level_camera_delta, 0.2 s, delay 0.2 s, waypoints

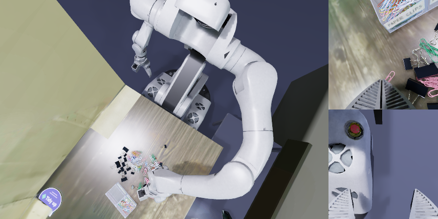R -164 1280 540, -5 100 -8, -84 0 55, 119. L -46 1031 -313, -7 86 -51, -36 46 81, 0. Base. Camera 1047, 0 98 18, 100 0 0

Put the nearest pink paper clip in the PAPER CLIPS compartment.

R500500500500500500500 L500496502500501500500 B500500500
